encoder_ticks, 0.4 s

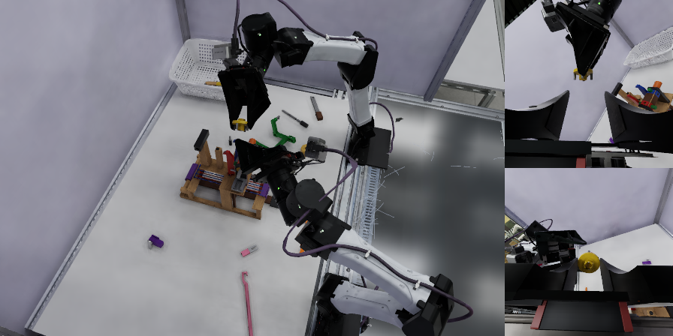R joints 36 109 128 -28 -50 15, 311 92 452, 5 100 -7, 93 -8 -36, 40. L joints -21 49 50 15 30 44, 278 132 424, 60 -76 25, -37 -53 -76, 66. Camera 126 621 1074, 16 -55 -82, -96 -28 -1
2462,3283,3503,1729,1479,2215,40,1812,2609,2614,2221,2390,2554,66

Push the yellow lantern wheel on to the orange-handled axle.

2469,3283,3493,1733,1473,2220,0,1804,2617,2625,2228,2379,2547,66
